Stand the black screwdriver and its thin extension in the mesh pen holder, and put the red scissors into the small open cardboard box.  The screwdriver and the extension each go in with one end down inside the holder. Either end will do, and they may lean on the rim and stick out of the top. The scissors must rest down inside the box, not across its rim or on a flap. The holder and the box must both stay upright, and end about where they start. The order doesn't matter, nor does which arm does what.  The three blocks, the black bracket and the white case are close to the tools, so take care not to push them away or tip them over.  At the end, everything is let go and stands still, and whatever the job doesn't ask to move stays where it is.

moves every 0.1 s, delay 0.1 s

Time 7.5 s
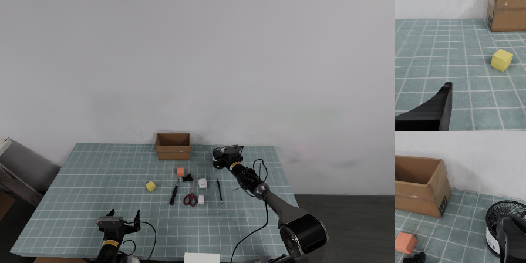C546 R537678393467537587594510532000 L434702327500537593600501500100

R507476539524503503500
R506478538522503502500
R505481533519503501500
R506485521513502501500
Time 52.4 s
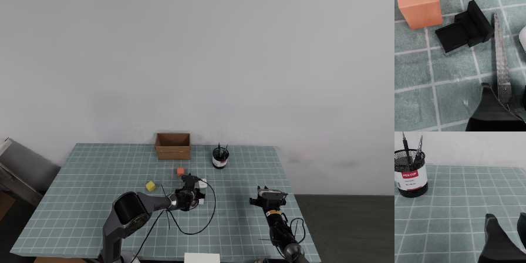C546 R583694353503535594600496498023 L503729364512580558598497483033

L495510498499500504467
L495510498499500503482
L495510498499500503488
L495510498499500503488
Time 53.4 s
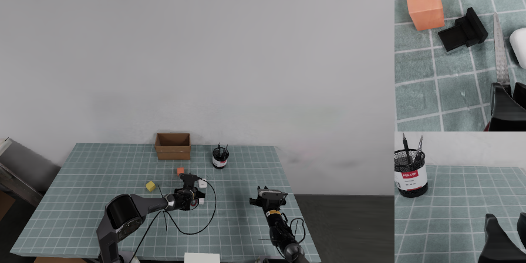C546 R583694353503535594600496498023 L503719361513580558599491489013

L480470497497479490490
L481475505496479490490
L482474512497478489490
L484473517497478488490
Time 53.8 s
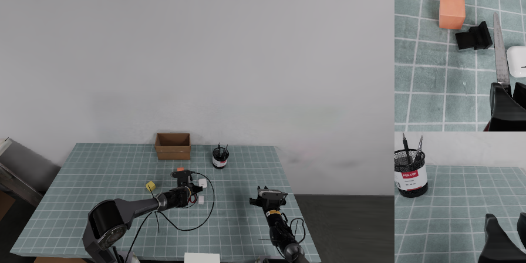C546 R583694353503535594600497498023 L498709361512581557597478511013

L485473518497478488490
L485473518497478488490
L485473518496478487490
L486473519496479486490
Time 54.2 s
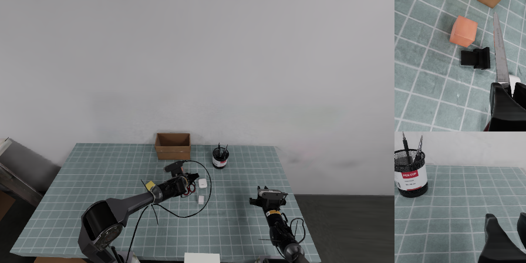C546 R583694353503535594600497498023 L494700368511581557588465533013

L486473519496479486490
L487473519496480486490
L486473519496480485490
L486473520496480485490
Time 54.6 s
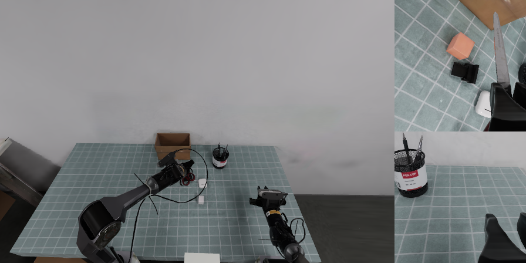C546 R583694353503535594600497498023 L491691374512582556571453552013

L486474520495481484490
L486475521495481484490
L485478522494482484490
L485482523493482484490
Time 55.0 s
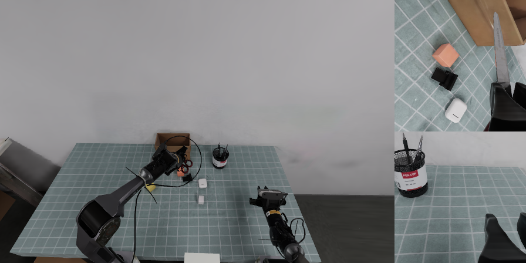C546 R583694353503535594600497498023 L487681382516580557549443566013

L486486525493482484490
L485488526492483484490
L485489528492483484490
L483490530492484483490
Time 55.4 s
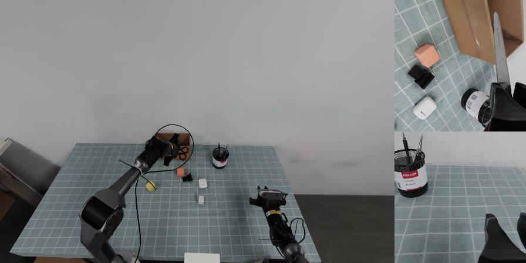C546 R583694353503535594600497498023 L483674391521580556524440576013

L483492531492485482490
L482494533492486481490
L482496535492486481490
L482499535492488481490
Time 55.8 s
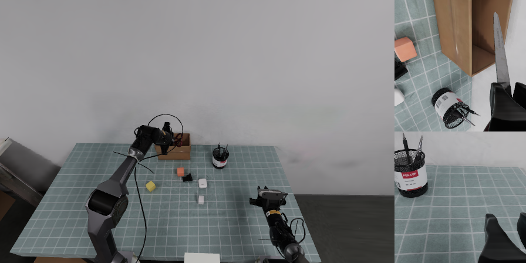C546 R583694353503535594600497498023 L477669403528578556498442582013

L483501533493490483490
L486503527494492485490
L489504522495494488490
L491505518496496490490
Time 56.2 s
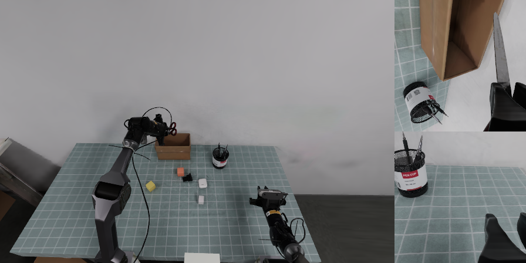C546 R583694353503535594600497498023 L470668413535575556480448583013

L494505515497497492490
L495505512497498493490
L496505509497498495490
L496505508497499495490
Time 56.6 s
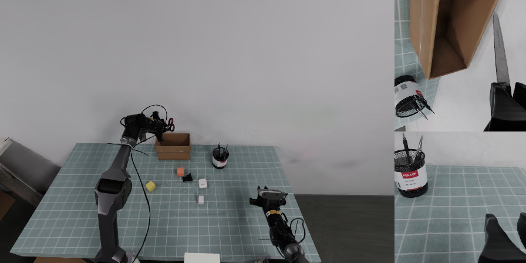C546 R583694353503535594600497498023 L469668418540572556474450583013

L496505507497499496490
L496505507497499496490
L496506507497498496490
L497506505497499497490
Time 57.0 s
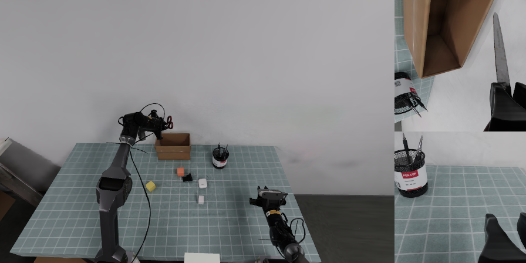C546 R583694353503535594600497498023 L468667420542571557471451582013

L499506502497499498490
L500506500497500499490
L500506500497500499490
L500506500
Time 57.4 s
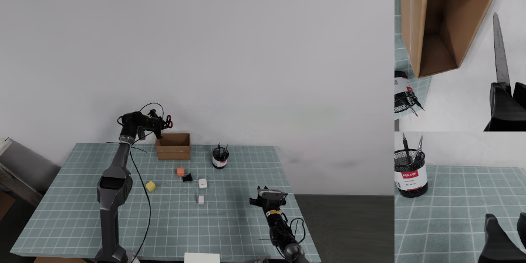C546 R583694353503535594600497498023 L467668421543571557470452582013

L500506500
L500506500
L500506499
L500506499
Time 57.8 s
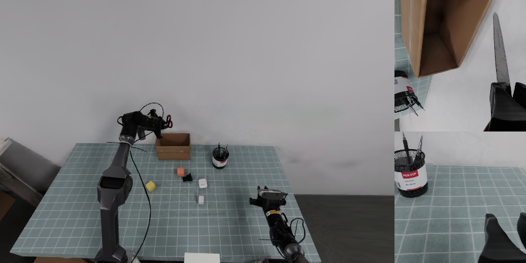C546 R583694353503535594600497498023 L467667421543571557470452582013

L500507499
L500507499
L500506499
L500506499
L500507499
L500507499
L500507499
L500506499
L500506500
L500506500
L500506500
L500505500
L500504500
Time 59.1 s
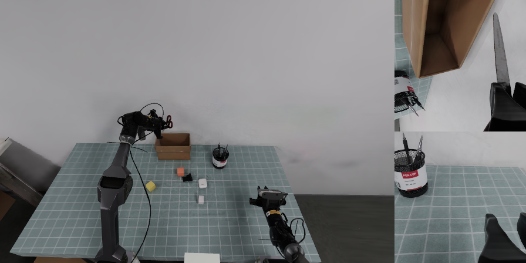C546 R583694353503535594600497498023 L467668421543571556469453583013

L500504500
L500504500
L500504500
L500513502497500500490
L500522504495500500490
L499536507492500500490
L500546509491500500490
L500536506493500500490
L500535506493500500490
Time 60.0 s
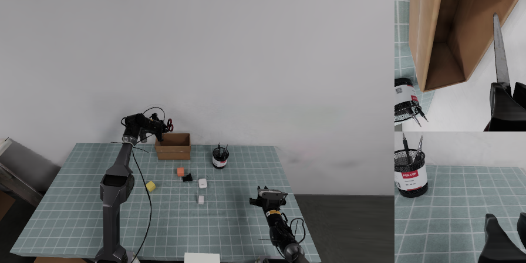C546 R583694353503535594600497498023 L468680423543575550469460586013

L500538508493499500490
L500531508495499500490
L500531508495500500490
L499530509496500500490
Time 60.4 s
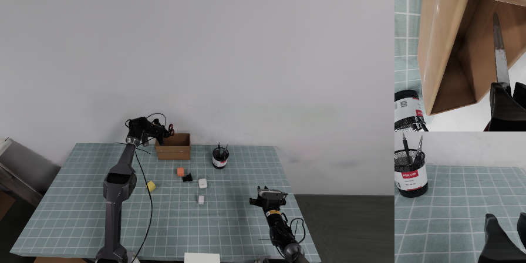C546 R583694353503535594600497498023 L468690425542579545469466589013

L499531509496500500490
L499532507496500500490
L500527507497500500490
L500522507498500500490
